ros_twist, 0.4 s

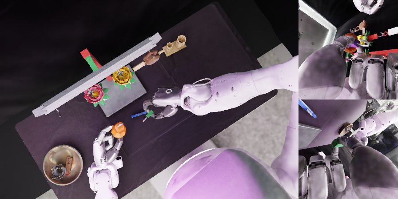R 384 12 176, -13 69 -71, -99 -14 4, 10, tips -45 -84 191, -44 -103 193, -27 -77 97, -7 -80 91, 11 -88 81. L 397 150 239, 10 -98 19, 99 7 -14, 12, tips -45 84 190, -45 105 190, -27 77 97, -6 80 92, 12 87 83. Camera 379 24 1045, 6 -5 -100, -58 -81 0

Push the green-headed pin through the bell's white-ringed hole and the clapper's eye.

right_twist: {linear: {x: 0.011, y: 0.012, z: 0.023}, angular: {x: 0.02, y: -0.01, z: -0.05}}
right_gripper: {position: 0.000}
right_thumb: {thumb_x: 0.000, thumb_y: 0.000, thumb_z: 0.000}
right_index: {index_x: 0.000, index_y: 0.000, index_z: 0.000}
right_middle: {middle_x: 0.000, middle_y: 0.000, middle_z: 0.000}
right_ring: {ring_x: 0.000, ring_y: 0.000, ring_z: 0.000}
right_little: {little_x: 0.000, little_y: 0.000, little_z: 0.000}
left_twist: {linear: {x: 0.000, y: 0.000, z: 0.000}, angular: {x: 0.00, y: 0.00, z: 0.00}}
left_gripper: {position: 0.000}
left_thumb: {thumb_x: 0.000, thumb_y: 0.000, thumb_z: 0.000}
left_index: {index_x: 0.000, index_y: 0.000, index_z: 0.000}
left_middle: {middle_x: 0.000, middle_y: 0.000, middle_z: 0.000}
left_ring: {ring_x: 0.000, ring_y: 0.000, ring_z: 0.000}
left_little: {little_x: 0.000, little_y: 0.000, little_z: 0.000}
